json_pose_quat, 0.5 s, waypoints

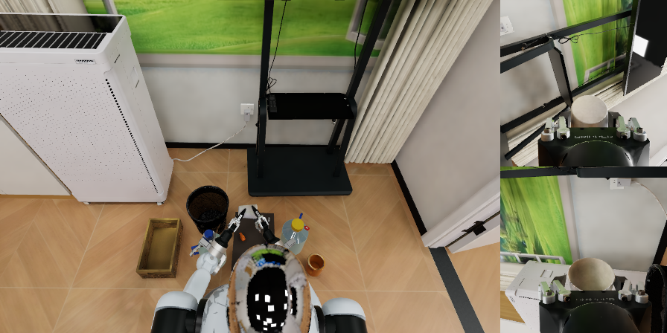R 531 24 432, 80 56 22, 21 9 -97, 73. L 525 62 434, 75 -53 40, -53 -12 84, 57. Camera -104 36 1549, 63 0 -78, 4 -100 2
{"right": {"position": [0.531, 0.024, 0.432], "rotation": [0.686, -0.560, 0.273, -0.375], "gripper": 0.073}, "left": {"position": [0.525, 0.062, 0.434], "rotation": [0.647, 0.530, 0.146, 0.528], "gripper": 0.057}}

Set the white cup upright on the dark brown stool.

{"right": {"position": [0.530, 0.025, 0.431], "rotation": [0.686, -0.562, 0.272, -0.374], "gripper": 0.053}, "left": {"position": [0.525, 0.061, 0.433], "rotation": [0.646, 0.529, 0.148, 0.530], "gripper": 0.090}}
